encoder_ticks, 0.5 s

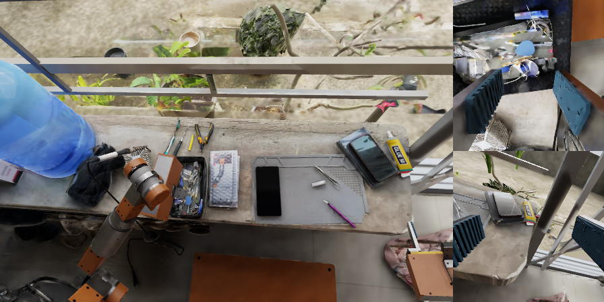R joints 70 -69 -83 -118 14 29 -8, 392 -401 143, 94 -1 -35, 10 -96 27, 88. L joints -112 -86 125 -107 -19 122 55, 439 278 89, 0 1 -100, -99 14 0, 48. Camera 304 33 870, 34 12 -93, 8 -99 -10
2840,1262,1104,703,2204,2377,1957,88,774,1075,3475,830,1835,3432,2679,48

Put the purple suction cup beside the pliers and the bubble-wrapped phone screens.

2838,1264,1104,706,2204,2372,1957,88,803,1085,3485,857,1852,3376,2689,45
